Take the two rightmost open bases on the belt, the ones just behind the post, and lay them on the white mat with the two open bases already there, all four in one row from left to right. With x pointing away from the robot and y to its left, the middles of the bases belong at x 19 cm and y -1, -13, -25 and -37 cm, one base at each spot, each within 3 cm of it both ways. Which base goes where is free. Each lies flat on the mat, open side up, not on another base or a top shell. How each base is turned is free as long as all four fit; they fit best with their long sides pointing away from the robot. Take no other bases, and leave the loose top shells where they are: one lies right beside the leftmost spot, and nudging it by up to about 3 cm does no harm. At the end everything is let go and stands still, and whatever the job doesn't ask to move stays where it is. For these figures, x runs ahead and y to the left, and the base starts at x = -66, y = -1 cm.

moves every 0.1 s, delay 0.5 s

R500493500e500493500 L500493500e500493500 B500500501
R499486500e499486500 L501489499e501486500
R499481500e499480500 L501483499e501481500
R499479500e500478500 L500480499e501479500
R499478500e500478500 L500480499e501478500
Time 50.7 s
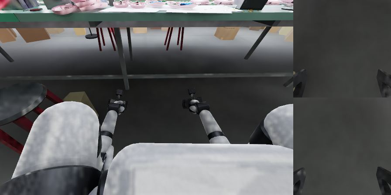C547 R584653386510564576598479504089e576602268 L445658383485567572597522500089e457602267

R499478500e499478500 L500480499e501478500
R499478500e499478500 L501480499e501478500
R499478500e500478500 L501481499e501479500
R500479500e500479500 L500481499e501479500
R500479500e499479500 L500480499e501479500
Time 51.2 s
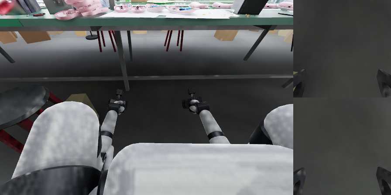C547 R584653386510564576598479504089e576602268 L445658383485567572597522500089e457603267

R499479500e499478500 L501480499e501478500
R499478500e500478500 L501481499e501478500
R500478500e500478500 L501481499e500478500
R500478500e500478500 L501480499e500479500
R499478500e499478500 L500479499e501478500
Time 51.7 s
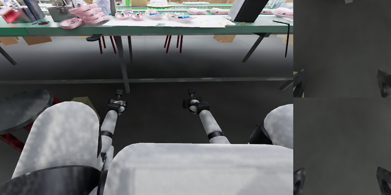C547 R584653386510564576598479504089e576602268 L445658383485567572597522500089e457603267

R499479500e499478500 L500480499e501478500
R499479500e499478500 L501480499e501478500
R499478500e500478500 L500481499e501479500
R499478500e500479500 L500481499e501479500
R500478501e500478500 L501481499e501479500
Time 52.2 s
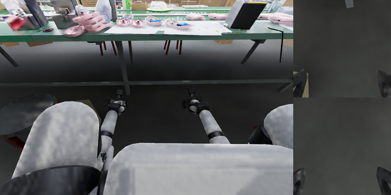C547 R584653386510564576598479504089e576602268 L445658383485567572597523500089e457603267

R500479500e499478500 L501480499e501478500
R499478500e499478500 L501480499e501478500
R499478500e500478500 L501480499e501478500
R500478500e500478500 L500480499e500479500
R500478500e500479500 L500480499e500479500
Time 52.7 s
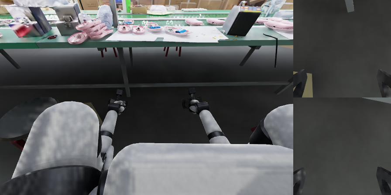C547 R584653386510564576598479504089e576602268 L445658383485567572597523500089e457603267

R499479500e499479500 L500479500e500478500
R499479500e499478500 L500479500e500478500
R499478500e500478500 L501479499e500478500
R499478500e500478500 L501479500e500478500
R499479500e500478500 L500479500e500478500
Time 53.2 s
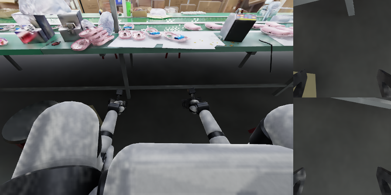C547 R584653386510564576598479504089e576602268 L445658383485567572597523500089e457603267

R499479500e499478500 L500478500e500478500
R499478500e499478500 L500478500e500478500
R499478500e499478500 L500478500e501478500
R500479500e500478500 L500479500e501479500
R500479500e500478500 L500479500e500479500
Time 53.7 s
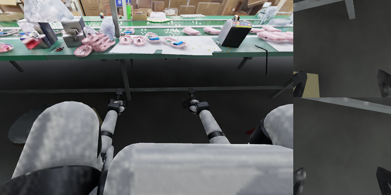C547 R584653386510564576598479504089e576602268 L445657383485567572597523500089e457603267

R499478500e500479500 L500479500e500478500
R499478500e499478500 L500479499e500478500
R499479500e499478500 L501479499e500478500
R499479500e500478500 L501479500e500478500
R499478500e500479500 L500479500e500478500
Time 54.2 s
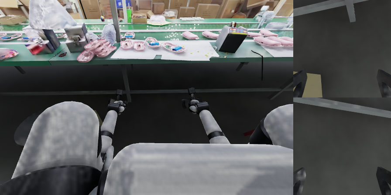C547 R584653386510564576598479504089e576602268 L445658383485567572597523500089e457603267

R500479500e499479500 L500479499e500479500
R499479500e499478500 L500478500e500478500
R499479500e500478500 L500479500e501478500
R500478500e500478500 L500479500e501478500
R500478500e500478500 L500479500e500478500
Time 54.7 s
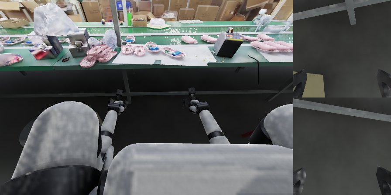C547 R584653386510564576598479504089e576602268 L445658383485567572597523500089e457603267

R499478500e499478500 L500479499e500478500
R499479500e499478500 L500479499e500478500
R499479500e500479500 L500479499e500478500
R500484500e500484500 L501484500e500484500
R500491500e500491500 L501492500e501491500
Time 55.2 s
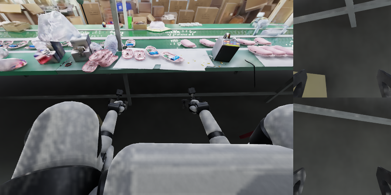C547 R584653386510564576598479504089e576602268 L445657383485567572597523500089e457603267

R499497500e499496500 L500497500e501496500
Re499498500 Le501497500
Re499498500 Le501498500
Re499498500 Le501498500
hold
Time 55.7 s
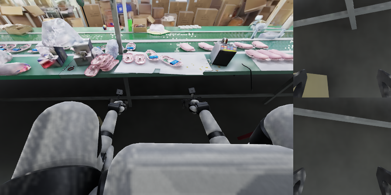C547 R584653386510564576598479504089e576603268 L445657383485567572597523500089e457603267

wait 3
R497492499498497501500 L501510490498500499500
R495485498495495501500 L502520481496499499500
R490471499491490501500 L503531470493499499500
R485462500489486501500 L504538463491499498500
R483447502487481499500 L504542456490498498500
R482441500484479498500 L504542453490498498500e509509475
R483436500483478496500 L506544446488498497500e510509472
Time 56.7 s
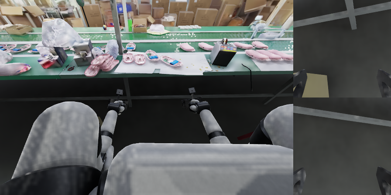C547 R583652385508567574598480507089e580600269 L445659382485568572598522500089e457603265

R485434500484477495500 L509546441487499497500
R491434498486476494500 L511544439488499496500
R499436497488476493500 L511542436488499497500
R505437496490475492500 L513541432487499497500
R505435496492474493500 L512540429486498497500
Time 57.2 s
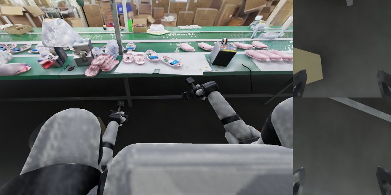C547 R573630383488585551589487543089e593583279 L447679360486580558598519499089e459607255

R508434496494473492500 L513535428486498497500
R510435496494473492500 L514532428487499497500
R508449496495476492500 L515528430488499497500e511499468
R506460496497479493500 L515525430488499497500e513498469
R504479495497484495500 L516520434488499496500
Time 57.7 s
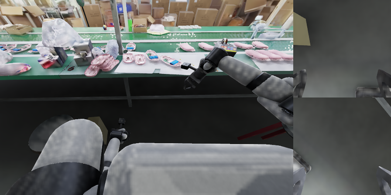C547 R566605379479595523562495578089e604549291 L452697333489590542599513498089e463609242

R506493495497489495500 L515517438489498496500
R506503498498494496500e497489499 L511513446491499498500
R504508498499497498500e497491499 L511511449491499498500
R502503501 L511507457492499498500
R501500502 L509505464494499498500
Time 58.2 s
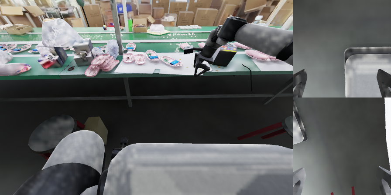C547 R567578376484599505520498598089e604525290 L461713296494598519600507497089e467609227

L504502480497500499500
L501501491
hold
hold
B505498504
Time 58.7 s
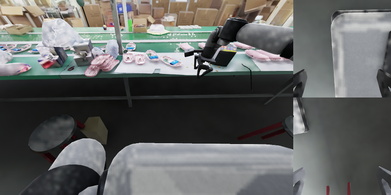C547 R569581374487599502515500599089e603522289 L466718276497600507600503499089e469607218

B510497508
B514496512
B518495513
B519494513
B519494513
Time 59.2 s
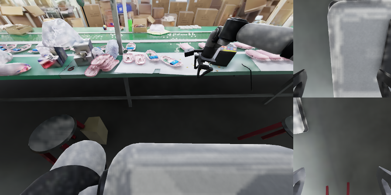C547 R569581375487599502515500599089e603522290 L467719271498600504600502499089e470607216

B519493512
B519493512
B518493512
B518494513
B518494513
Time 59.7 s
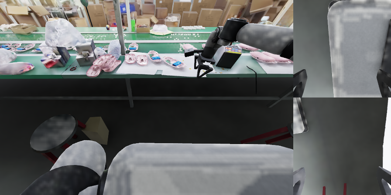C547 R570581375487599502515500599089e603522289 L467719271498600504600502499089e470607216

B519494513
B519494513
B519493513
B519493513
B519493513
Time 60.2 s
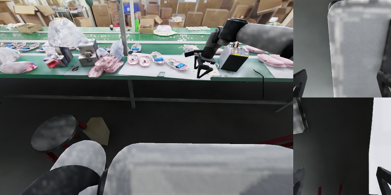C547 R570581375487599502515500599089e603522289 L467719271498600504600502499089e470607216

B519494512
B518494512
B518494513
B518493513
B518493513
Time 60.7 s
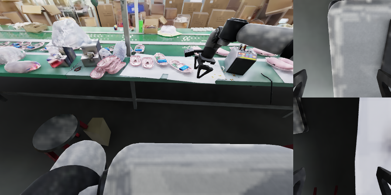C547 R570581375487599502515500599089e603522289 L467719271498600504600502499089e469607216

B519493513
B519494513
B519494513
B519494513
B518493513
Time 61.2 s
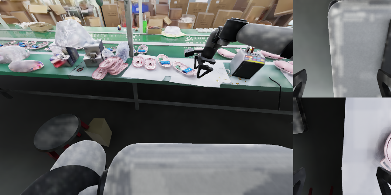C547 R570581375487599502515500599089e603522289 L467719271498600504600502499089e469607216

B518493513
B518493512
B518493512
B519494512
B519494513
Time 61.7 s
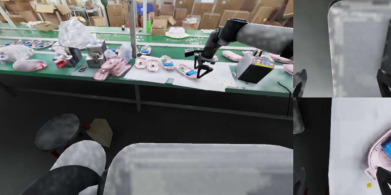C547 R570581375487599502515500599089e603522289 L467719271498600504600502499089e470607216

B519494513
B518493513
B518493513
B518493513
B518493513
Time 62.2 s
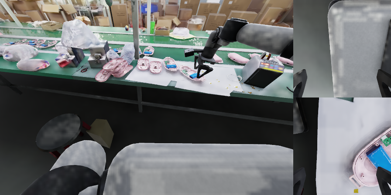C547 R570581375487599502515500599089e603522289 L467719271498600504600502499089e470607216

B519494513
B519494512
B519494512
B518493512
B518493513
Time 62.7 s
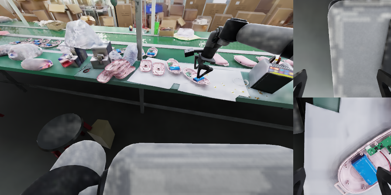C547 R570581375487599502515500599089e603522289 L467719271498600504600502499089e470607216

B518493513
B518494513
B518494513
B518494513
B518494513
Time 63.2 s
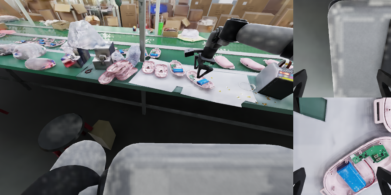C547 R570581375487599502515500599089e603522289 L467719271498600504600502499089e470607216

B519494513
B519494512
B519494512
B519494512
B518494513
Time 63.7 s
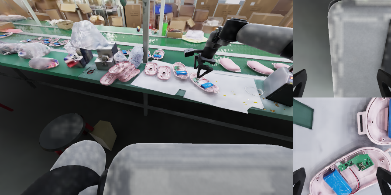C547 R570581375487599502515500599089e603522289 L467719271498600504600502499089e470607216

B518494513
B518494513
B519494513
B519495513
B519495513
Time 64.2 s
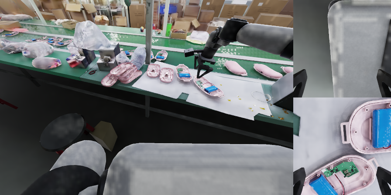C547 R570581375487599502515500599089e603522289 L467719271498600504600502499089e470607216

B519495513
B519495513
B519496513
B519496512
B514497508
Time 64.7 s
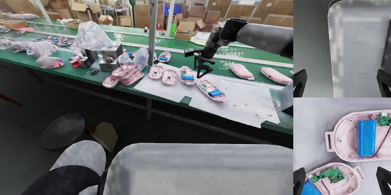C547 R570581375487599502515500599089e603522289 L467719271498600504600502499089e470607216

B509498505
B505500502
hold
hold
hold
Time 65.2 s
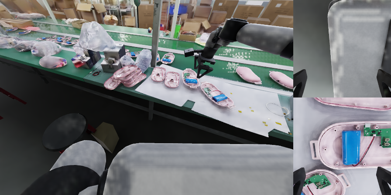C547 R570581375487599502515500599089e603522289 L467719271498600504600502499089e469607216

R500504502500500500490
R500509504500500500490
R501517506500500500481
R501526506500499500481
R502528505500500499481
R501526503500500499485
R500521502500500499490
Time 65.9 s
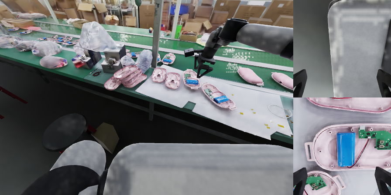C547 R570582375487599502515500599078e603523290 L467719271498600504600502499089e470607216

R501518501
R502513500
R501509501
R501505501
R501503501
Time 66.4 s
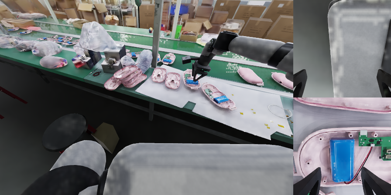C547 R570593377487599502515500599048e602528292 L467719271498600504600502499089e470607216

R501502501501499499490
R501502501501499499490
R501502500500500499481
R501501500500500499481
R501501499500500500481
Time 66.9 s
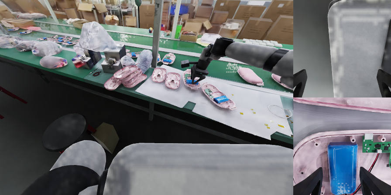C547 R570598377487599501515501599046e602530292 L467719271498600504600502499089e470607216

R501501500500500500490
R501501500500500500490e498496501
R500501500500500500490e498496501
hold
hold
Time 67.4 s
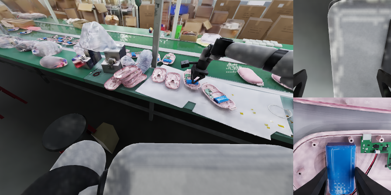C547 R570598377487599502515500599033e602530292 L467719271498600504600502499089e470607216

hold
R501497500
R501493500
R502483499
R502474498
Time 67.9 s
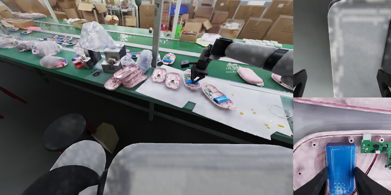C547 R570598377488599502514499599033e602530292 L467719271498600504600502499089e470607216

R511461492500501500490
R519452488
R535456479501503500490
R548466471501505500490
R555480466501506500490
